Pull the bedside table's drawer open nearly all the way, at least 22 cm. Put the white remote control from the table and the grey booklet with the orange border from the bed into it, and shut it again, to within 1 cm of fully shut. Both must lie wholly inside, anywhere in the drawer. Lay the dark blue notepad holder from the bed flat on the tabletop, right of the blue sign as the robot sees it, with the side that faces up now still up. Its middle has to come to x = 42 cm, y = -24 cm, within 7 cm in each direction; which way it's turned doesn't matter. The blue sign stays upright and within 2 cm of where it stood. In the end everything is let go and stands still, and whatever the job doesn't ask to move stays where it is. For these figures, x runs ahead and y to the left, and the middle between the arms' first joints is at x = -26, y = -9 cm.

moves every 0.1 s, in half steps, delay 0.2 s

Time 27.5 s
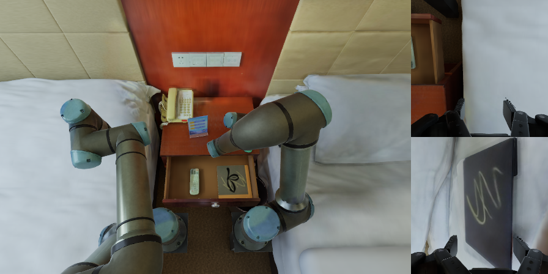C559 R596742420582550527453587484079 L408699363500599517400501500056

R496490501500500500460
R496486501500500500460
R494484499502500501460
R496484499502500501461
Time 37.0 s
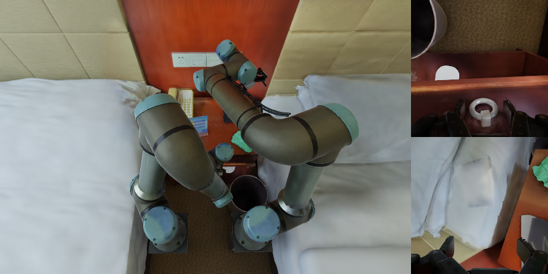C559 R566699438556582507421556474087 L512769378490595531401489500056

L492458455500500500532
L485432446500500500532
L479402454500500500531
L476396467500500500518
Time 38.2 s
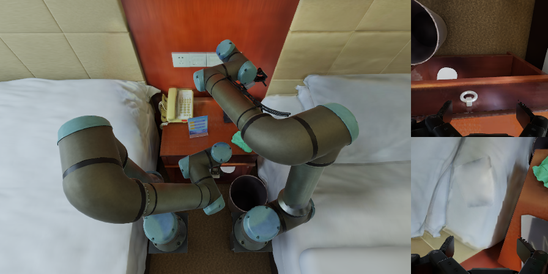C559 R566699438556582507421556474087 L507747366490595531401489500088

hold
hold
hold
hold
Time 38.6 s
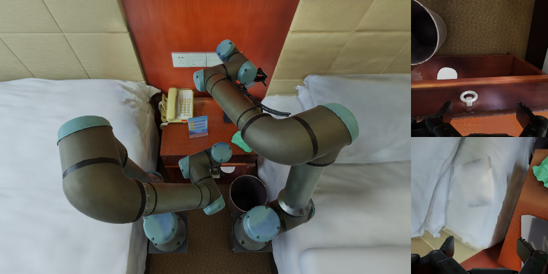C559 R566699438556582507421556474087 L507747366490594531401489500088

hold
hold
hold
hold
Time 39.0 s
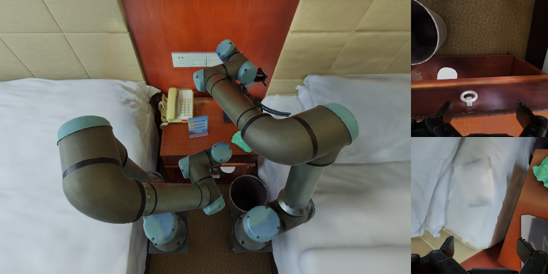C559 R566699438556582507421556474087 L507747366490594531401489500088

done
